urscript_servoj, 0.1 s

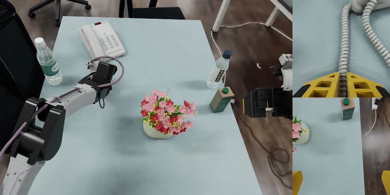R joints -14 77 98 -84 -5 -10, 275 -362 323, 47 -2 -88, -4 -100 0, 94. L joints -24 154 122 -14 -31 -26, 625 120 13, 76 23 -61, 26 -96 -3, 6. Camera 5 -8 737, 59 -10 -81, -6 -100 7
servoj([-0.2407, 1.3436, 1.7149, -1.4606, -0.0844, -0.1719]) # right
rq_move(0) # right
servoj([-0.4248, 2.6877, 2.1236, -0.2369, -0.5415, -0.4540]) # left
rq_move(238) # left

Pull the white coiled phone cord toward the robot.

servoj([-0.5282, 2.5978, 2.0262, -0.3159, -0.7118, -0.6746]) # left
rq_move(255) # left
